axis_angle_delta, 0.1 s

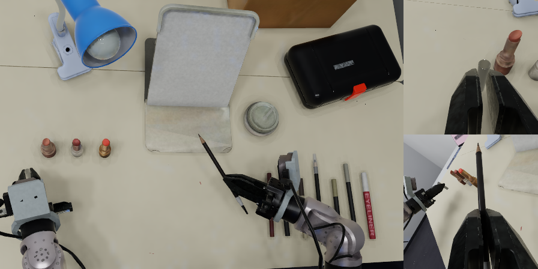R 302 -33 100, 45 87 -22, 55 -46 -70, 6. L 310 306 63, 87 24 -42, 26 -97 -2, 9. Camera 142 206 874, 29 -23 -93, -2 -97 23

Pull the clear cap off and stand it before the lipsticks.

right position: -0.2 0.4 -0.4; rotation: 0.74 0.54 -0.39 15.3; gripper: 0.0
left position: 0.0 0.1 -2.3; rotation: -0.98 0.16 -0.15 1.0; gripper: 0.0
